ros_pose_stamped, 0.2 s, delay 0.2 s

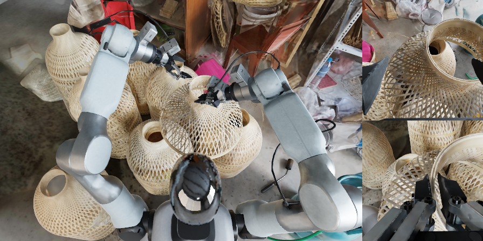R 424 -21 926, 29 71 -64, 93 -38 0, 11. L 523 15 999, 24 -73 -64, -95 -31 0, 92. Camera -103 31 1614, 53 1 -85, 1 -100 -1
right_pose: {position: {x: 0.4241, y: -0.0213, z: 0.9261}, orientation: {x: -0.752, y: -0.505, z: -0.349, w: 0.238}}
right_gripper: {position: 0.0112}
left_pose: {position: {x: 0.5230, y: 0.0150, z: 0.9991}, orientation: {x: 0.733, y: -0.534, z: 0.341, w: 0.248}}
left_gripper: {position: 0.0922}

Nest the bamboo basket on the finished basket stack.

right_pose: {position: {x: 0.4241, y: -0.0214, z: 0.9260}, orientation: {x: -0.752, y: -0.506, z: -0.349, w: 0.238}}
right_gripper: {position: 0.0000}
left_pose: {position: {x: 0.5336, y: -0.0150, z: 0.9667}, orientation: {x: 0.732, y: -0.534, z: 0.342, w: 0.250}}
left_gripper: {position: 0.0419}
